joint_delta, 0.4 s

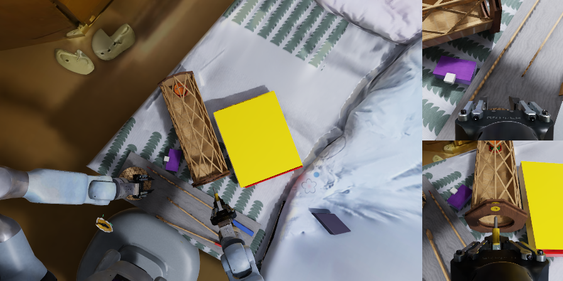R joints 68 34 -120 120 97 -22 3, 448 -137 178, 36 42 -83, 76 -65 0, 13. L joints -58 -48 127 -122 -92 14 -8, 360 114 72, 20 -37 -91, -88 -47 0, 39. Camera 570 -40 1460, 5 3 -100, 49 -87 0

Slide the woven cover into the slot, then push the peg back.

R538487461514490504487487 L500500500500500500500502
